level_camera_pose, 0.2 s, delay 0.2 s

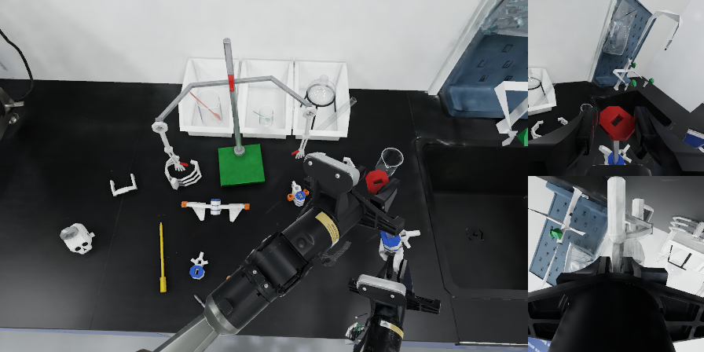R 268 689 167, 42 20 89, -85 42 31, 8. L 175 478 249, 73 19 66, 67 -38 -63, 40. Camera 839, 0 88 47, 100 0 0
R567672292542520589415542531008 L544620312573519566567462437040

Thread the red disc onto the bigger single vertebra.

R567672292542520589415542531000 L543619312572519566568462437000
